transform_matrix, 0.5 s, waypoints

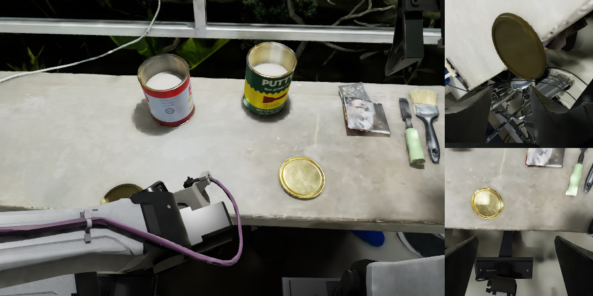R 284 -274 312, 47 0 -88, 2 -100 1, 87. L 139 180 62, 56 40 -72, -59 -42 -69, 44. Camera -9 -7 586, 50 2 -87, 2 -100 -1
right matrix: 0.884 0.018 0.467 0.284 0.023 -1.000 -0.004 -0.274 0.466 0.014 -0.884 0.312; gripper: 0.087
left matrix: 0.582 -0.588 0.562 0.139 -0.813 -0.423 0.400 0.180 0.003 -0.690 -0.724 0.062; gripper: 0.044

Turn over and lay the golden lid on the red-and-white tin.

right matrix: 0.884 0.018 0.467 0.284 0.023 -1.000 -0.004 -0.274 0.467 0.014 -0.884 0.312
left matrix: 0.549 -0.543 0.636 0.136 -0.836 -0.340 0.431 0.175 -0.017 -0.768 -0.641 0.051; gripper: 0.043
